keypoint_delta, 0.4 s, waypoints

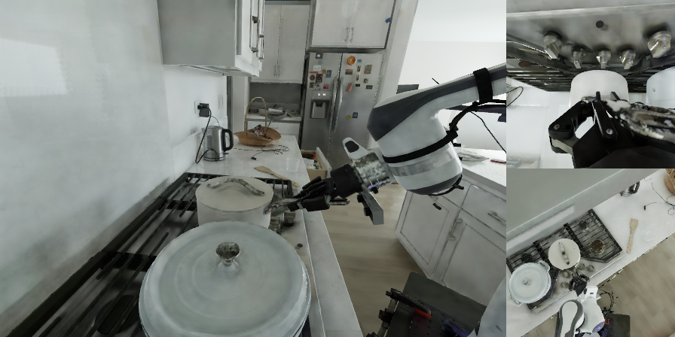R 113 284 506, -80 57 17, -20 1 -98, 23. Camera 426, 1 35 94, 100 -3 0

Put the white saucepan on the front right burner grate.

R491498502495500476504499520
